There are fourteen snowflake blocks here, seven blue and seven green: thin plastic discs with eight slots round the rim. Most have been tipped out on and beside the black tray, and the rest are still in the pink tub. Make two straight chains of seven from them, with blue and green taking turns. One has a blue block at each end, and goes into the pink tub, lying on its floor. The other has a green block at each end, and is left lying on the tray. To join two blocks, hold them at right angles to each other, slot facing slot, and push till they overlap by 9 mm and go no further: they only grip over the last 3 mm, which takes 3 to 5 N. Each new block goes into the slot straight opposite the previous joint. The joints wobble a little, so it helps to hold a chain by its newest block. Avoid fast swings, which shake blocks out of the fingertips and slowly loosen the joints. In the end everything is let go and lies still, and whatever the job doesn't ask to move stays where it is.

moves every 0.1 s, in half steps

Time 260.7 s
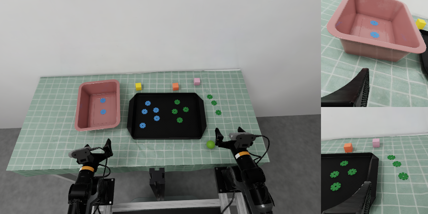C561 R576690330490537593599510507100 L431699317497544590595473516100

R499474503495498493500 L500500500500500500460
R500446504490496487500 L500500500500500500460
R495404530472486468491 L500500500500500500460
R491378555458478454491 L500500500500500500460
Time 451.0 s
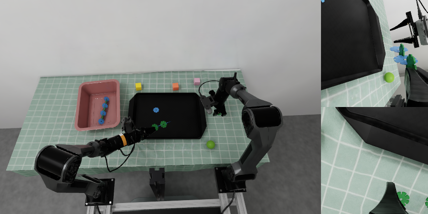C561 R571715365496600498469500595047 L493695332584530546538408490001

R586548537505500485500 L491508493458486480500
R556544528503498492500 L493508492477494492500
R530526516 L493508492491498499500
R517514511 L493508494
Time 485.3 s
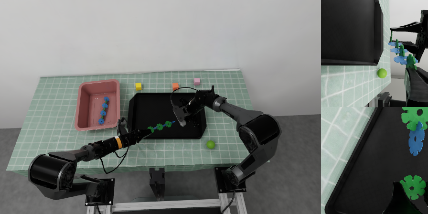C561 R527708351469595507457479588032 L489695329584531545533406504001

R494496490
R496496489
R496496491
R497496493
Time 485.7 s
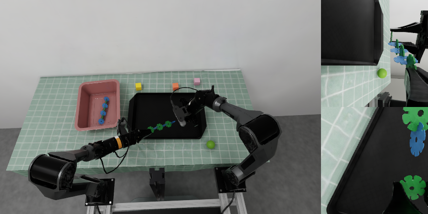C561 R527708351469595506458481589032 L489695329584531545533406504001

R496496495
R497496497
R497496499
hold
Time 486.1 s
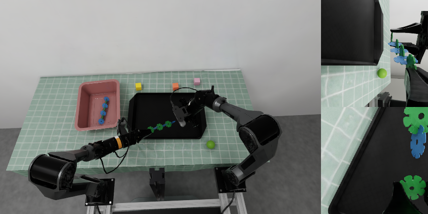C561 R527708350469595506458481589032 L489695329584531545533406504001

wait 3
R497500497
R495498493498502501500
R493496492
R492496490499502503500
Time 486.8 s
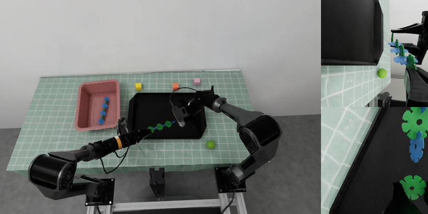C561 R526707349468595506459481589032 L489695329584531545533406504001

R490496491
R490498491498500501500
R493500492496500500500
R493500494
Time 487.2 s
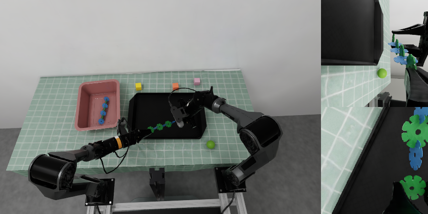C561 R524706348467594505459481589032 L489695329584531545533406504001

R494500496495498498500
R494502496
R497504497
R499508498
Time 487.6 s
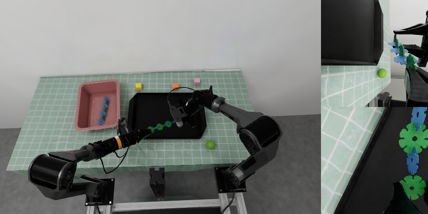C561 R523705348467594504459482589032 L489695329584531545533406504001

R503510501
R503510501
R503510501
R503510501
R503508501
